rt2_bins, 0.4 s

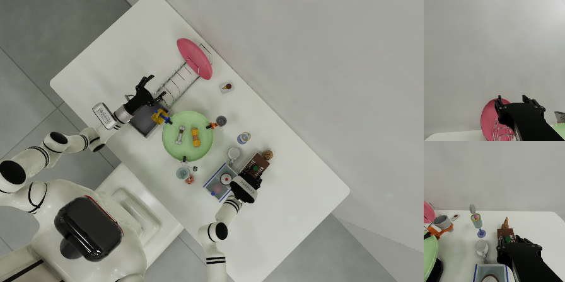R 468 -256 107, 74 2 -67, 2 -100 0, 36. L 447 217 212, 94 -17 29, -18 -98 1, 67. Camera 368 -105 1354, 6 4 -100, 68 -73 1

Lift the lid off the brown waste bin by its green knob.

0 126 131 121 129 148 130 119 128 128 128 128 128 128 0
